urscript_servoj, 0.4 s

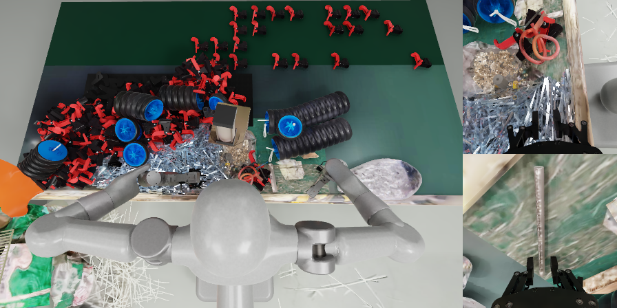R joints 15 72 -52 -92 -52 -19 47, 327 -448 17, 17 -13 -98, 60 80 0, 23. L joints -77 81 121 -119 -32 -3 -25, 265 148 163, 16 -72 -68, -99 -7 -16, 20. Camera 31 0 1281, 30 2 -95, 1 -100 -1
servoj([0.2639, 1.2516, -0.9072, -1.6010, -0.9090, -0.3388, 0.8288]) # right
rq_move(171) # right
servoj([-1.3432, 1.4114, 2.1055, -2.0778, -0.5516, -0.0608, -0.4369]) # left
rq_move(183) # left

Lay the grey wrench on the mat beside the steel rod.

servoj([0.2611, 1.2997, -0.8964, -1.6592, -0.8723, -0.3334, 0.8486]) # right
rq_move(164) # right
rq_move(179) # left
